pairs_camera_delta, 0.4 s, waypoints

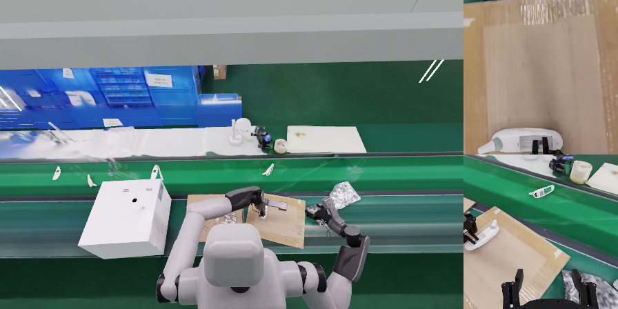R 447 302 1128, -32 -21 92, 91 -36 23, 70. L 200 361 1268, 28 55 78, -21 83 -51, 6. Camera 1240, -2 -64 -77

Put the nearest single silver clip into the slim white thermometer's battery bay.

L: position x=+1 y=+1 z=-1 rotation rx=+0.0 ry=+0.4 rz=+0.4 grip=+15
